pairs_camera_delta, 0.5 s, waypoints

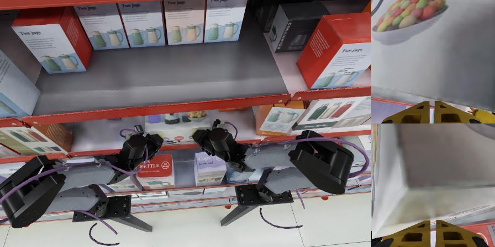R 38 46 855, -60 -33 73, 47 59 66, 0. L -103 63 856, 48 -39 78, 46 -65 -61, 0. Camera 840, -2 -51 -86

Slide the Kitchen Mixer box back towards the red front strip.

R: position x=+10 y=-37 z=-2 rotation rx=+6.9 ry=+1.1 rz=+6.9 | L: position x=-9 y=-35 z=-7 rotation rx=+7.3 ry=+0.2 rz=-6.8
